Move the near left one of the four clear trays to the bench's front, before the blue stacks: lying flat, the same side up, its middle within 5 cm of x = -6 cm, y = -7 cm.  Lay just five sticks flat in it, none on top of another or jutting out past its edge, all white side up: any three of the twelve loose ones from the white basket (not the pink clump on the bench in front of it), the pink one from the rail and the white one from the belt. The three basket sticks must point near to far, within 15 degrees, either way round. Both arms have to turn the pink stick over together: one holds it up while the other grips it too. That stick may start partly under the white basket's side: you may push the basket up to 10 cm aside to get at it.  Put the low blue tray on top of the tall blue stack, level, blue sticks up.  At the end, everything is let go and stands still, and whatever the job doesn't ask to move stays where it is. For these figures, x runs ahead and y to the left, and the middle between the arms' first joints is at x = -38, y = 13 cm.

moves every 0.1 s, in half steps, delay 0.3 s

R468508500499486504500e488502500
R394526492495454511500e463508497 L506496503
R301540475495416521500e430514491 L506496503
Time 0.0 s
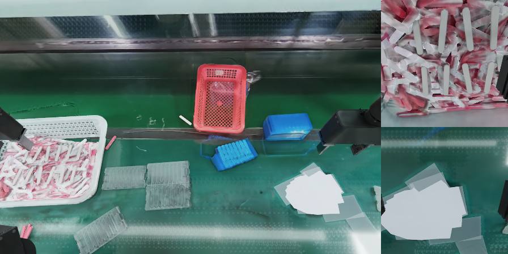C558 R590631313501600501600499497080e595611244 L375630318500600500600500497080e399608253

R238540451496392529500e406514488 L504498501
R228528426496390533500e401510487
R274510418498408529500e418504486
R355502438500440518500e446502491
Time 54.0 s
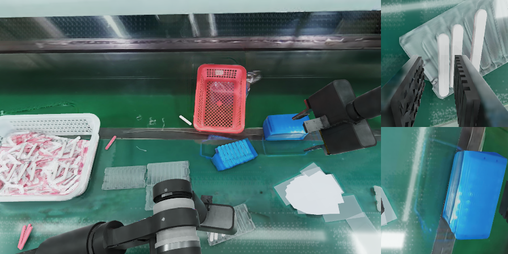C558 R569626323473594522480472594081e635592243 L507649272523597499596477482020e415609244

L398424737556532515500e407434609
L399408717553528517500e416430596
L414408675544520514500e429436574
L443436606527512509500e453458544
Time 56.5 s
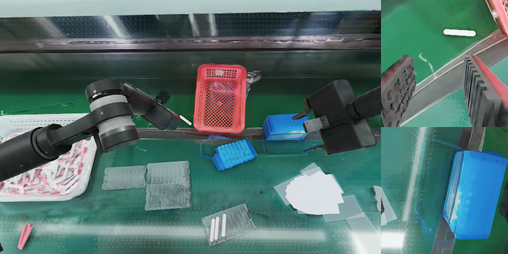C558 R569626323473594522480472594081e635592243 L477628343518586547580514442032e390593273

L504528514491522507500e509488509
L504528514490524503500e507486509
L504532516488526504500e507486509
L506532515488528502500e513484510
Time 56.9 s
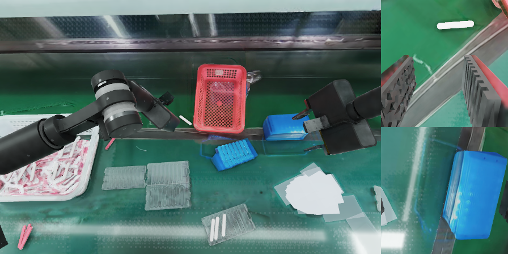C558 R569626323473594522480472594081e635592243 L478634345520590539570514430032e391592274

L510530513490528497500e511484511
L508528513489528495500e511482511
L510526513491530495500e513480510
L513524510491528491500e513480510
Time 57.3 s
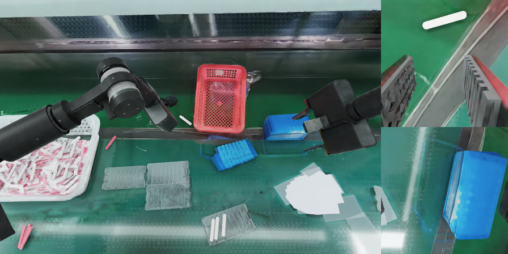C558 R569626323473594522480472594081e635592243 L479641347526593526553508416032e394589276

L513522508493528489500e513480510
L515516510494526487500e513480508
L515514508496524484500e513482508
L519510508498522482500e511482509
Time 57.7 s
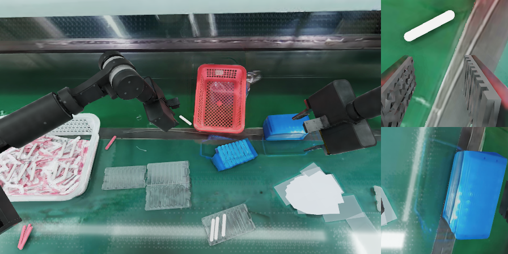C558 R569626323473594522480472594081e635592243 L482646349536593512532500405032e396585279

L517510508500518482500e511482507
L517506508502518482500e511484507
L515504508502516484500e511484507
L515502508504512483500e511484507
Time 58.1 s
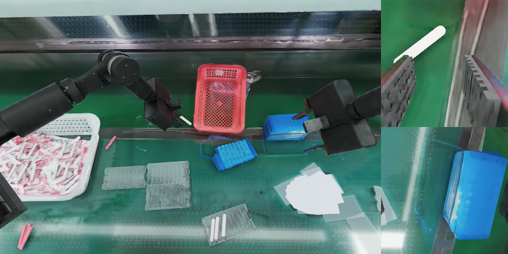C558 R569626323473594522480472594081e635592243 L485649350548587502513495401032e399581280

L515500506504510483500e507488505
L511502505502508488500e509488505
L511500507503506490500e509488505
L511500505503504492500e506492503
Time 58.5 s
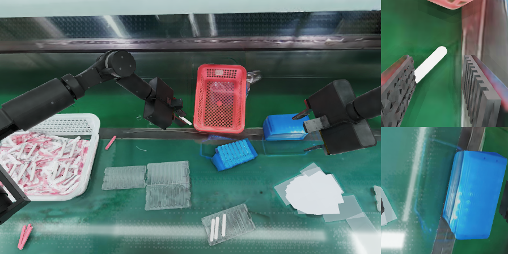C558 R569626323473594522480472594081e635592243 L489650352560580498501497400032e401578282

L506500503503502494500e502498500
L504500501e500500500
Le500498500
hold
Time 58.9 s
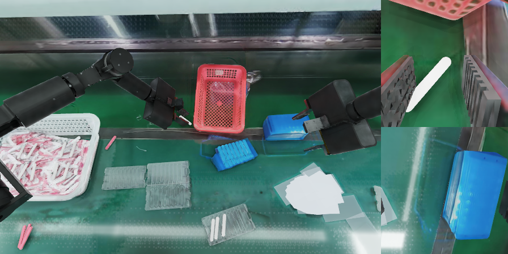C558 R569626323473594522480472594081e635592243 L491650353565576497496499400032e402576282

hold
hold
hold
L499510506499496496500e498508496
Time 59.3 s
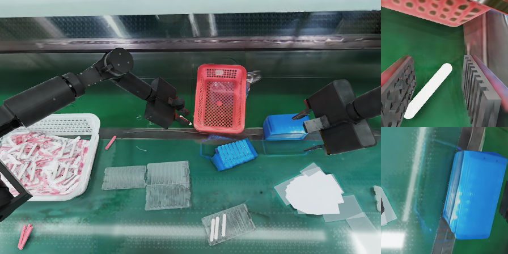C558 R569626323473594522480472594081e635592243 L492650353566575497496500400032e402576282

L496528515499486490500e490526487
L494532513499482490500e484536484
L494522503499490496500e489526489
L496508499
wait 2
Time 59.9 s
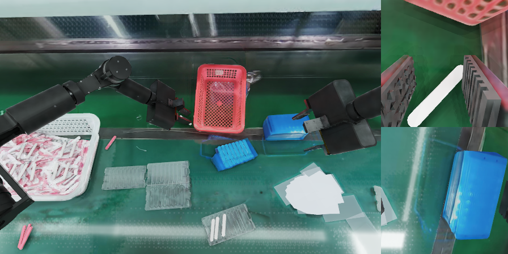C558 R569626323473594522480472594081e635592243 L493653355571571503504500400032e401579280

hold
L500502500500500500475
L500500500500500500475
L500500500500500500489
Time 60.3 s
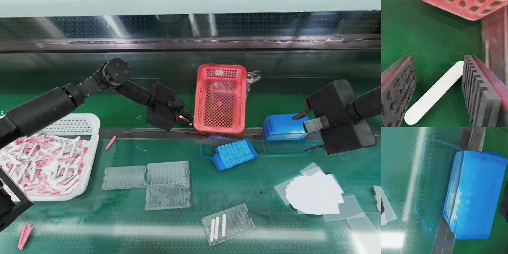C558 R569626323473594522480472594081e635592243 L492653355571571503504500400032e401580280

hold
hold
hold
hold
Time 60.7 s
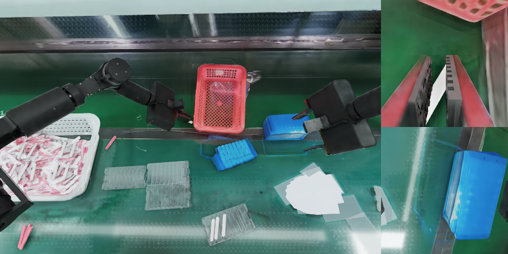C558 R569626323473594522480472594081e635592243 L493653355571571503504501400009e401580280

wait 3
L500500500500500500518
L500500500500500500518
L500500500500500500507
hold
hold
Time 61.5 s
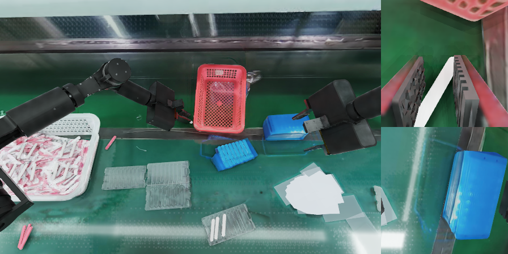C558 R569626323473594522480472594081e635592243 L492653355571571503505500400023e401580280

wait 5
L500500500500500500473
L500500500500500500473
L500500500500500500489
L500500500500500500494
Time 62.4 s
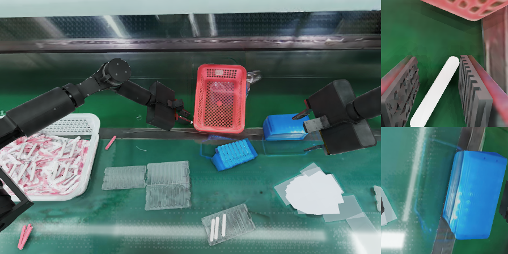C558 R569626323473594522480472594081e635592243 L492653355571571503505500400019e401580280

L500500500500500500494
L500500500500500500494
hold
hold
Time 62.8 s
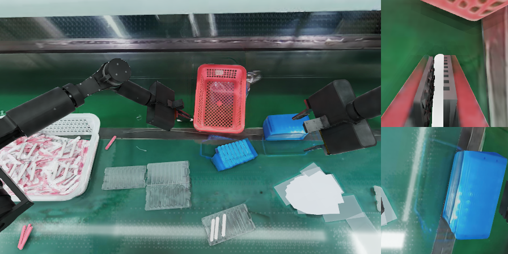C558 R569626323473594522480472594081e635592243 L492653355571571503505500400006e401580280

hold
hold
L500500500500500500514
L500500500500500500513
L500500500500500500506
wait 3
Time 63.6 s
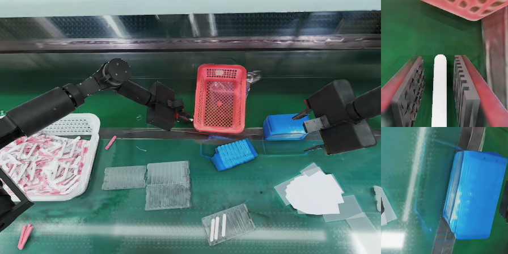C558 R569626323473594522480472594081e635592243 L492653355571571503505500400020e401580280

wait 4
L500500500500500500481
L500500500500500500481
L500500500500500500494
L500500500500500500494
L500500500500500500494
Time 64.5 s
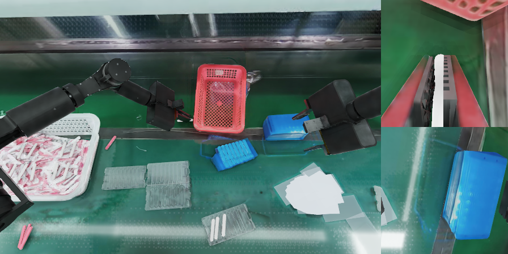C558 R569626323473594522480472594081e635592243 L492653355571571503505500400006e400580280

L496488499
L494478499
L494486501
L496498501
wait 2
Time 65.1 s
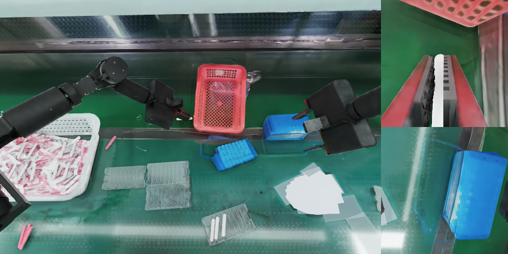C558 R569626323473594522480472594081e635592243 L492651355571571504505500400006e399582280

hold
Le500500500
L496500499502498504494e493510495
L490496499505496509494e484526488
L487494494508494513494e477536481
L489486489512490513494e470546474
L490480483513488510494e465552466
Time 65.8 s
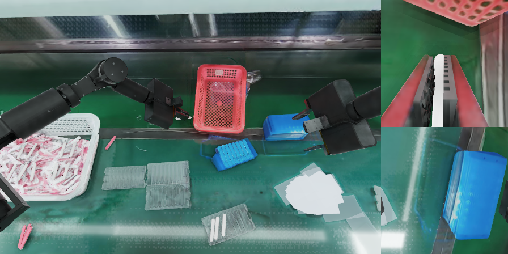C558 R569626323473594522480472594081e635592243 L491650355569572505506502400006e397584278

L491470477515486508494e465552462
L496458468517484504494e465552460
L499446464516484498494e464548458
L499446458513484494494e467544460
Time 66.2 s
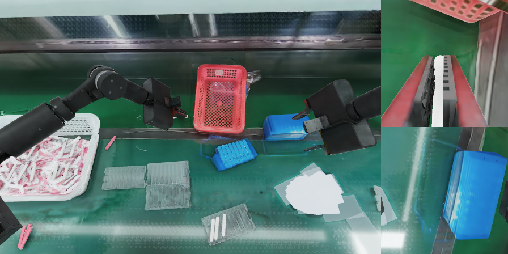C558 R569626323473594522480472594081e635592243 L489646354561577518515511402006e391593273

L501450460511486493494e471536465
L500460466509490493494e478528473
L499476478505494495494e486516482
L499494490e493508493
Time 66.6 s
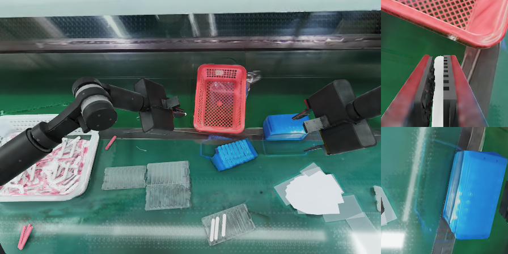C558 R569626323473594522480472594081e635592243 L488634347559573534528521406006e385602266

hold
hold
hold
hold
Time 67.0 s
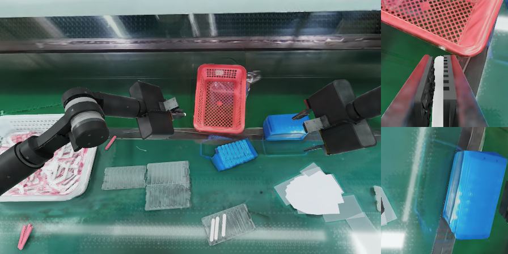C558 R569626323473594522480472594081e635592243 L488630343560570539532524408006e382606262

L527522462496500499494e514514482
L593572363486502498494e548546437
L661602251475506495494e584570386
L616564318481508494494e560546418
L619534301483508490494e565540407
L637512266480502486494e580540383
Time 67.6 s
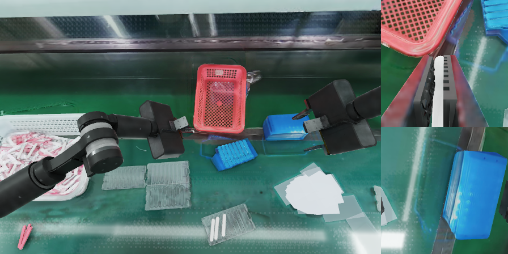C558 R569626323473594522480472594081e635592243 L499640325559573535532518407006e387611254

L618496293482504486494e569528398
L551492411493502493494e530510454
L515498476e501498504
Le489494526
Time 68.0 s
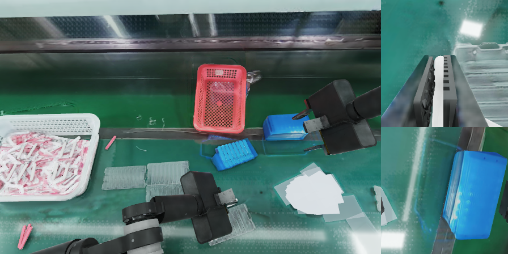C558 R569626323473594522480472594081e635592243 L525648282565572523530503405006e401620234

Le487494528
Le487494528
L497510504e496502499
L489532509500498500494e487506496
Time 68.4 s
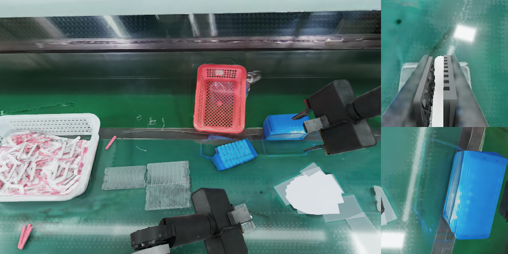C558 R569626323473594522480472594081e635592243 L530645275568571521529500404006e406621226

L485538510e485506494
L490524503e492504497
L496508501
hold
hold
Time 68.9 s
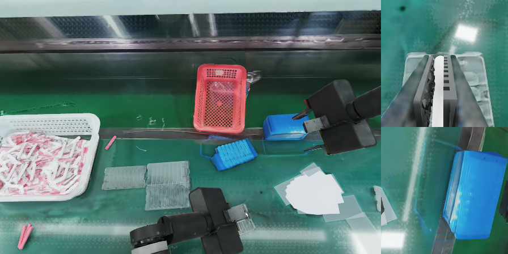C558 R569626323473594522480472594081e635592243 L529650277568570522530500405006e404622225

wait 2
L500488500500500500514
L500476500500500500513
L502470500500500500506e527500474
L502470500e532500466
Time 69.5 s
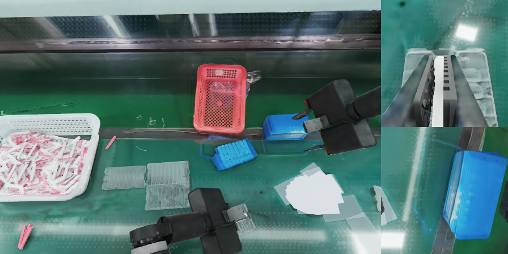C558 R569626323473594522480472594081e635592243 L528650277567571522530501405010e404622225

L506468497
L504482499
L502494502
hold
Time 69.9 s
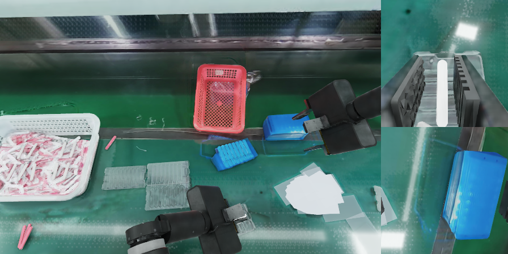C558 R569626323473594522480472594081e635592243 L527646277567571522530501405020e407622222

hold
L488502516499496504500e500498502
L451514561496484513500e500496514
L402522614493470521500e496492531
L354524648487460528500e493488543
